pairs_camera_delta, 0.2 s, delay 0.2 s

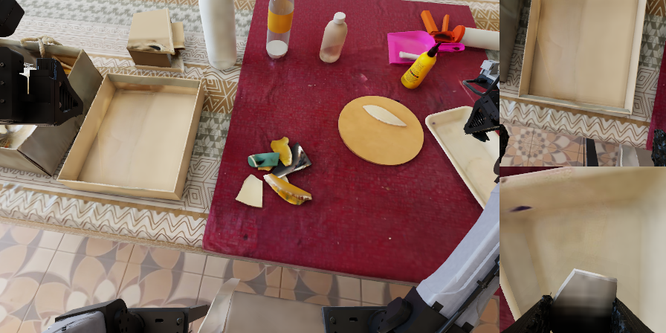R 517 -88 591, -9 43 90, 99 -7 13, 38. L -262 -75 321, 1 -1 100, 100 0 -1, 94. Camera 552, 0 -44 -90

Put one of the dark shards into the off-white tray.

R: position x=+11 y=+4 z=+21 rotation rx=-0.1 ry=+0.1 rz=-3.1 grip=-4 | L: position x=+0 y=+0 z=+0
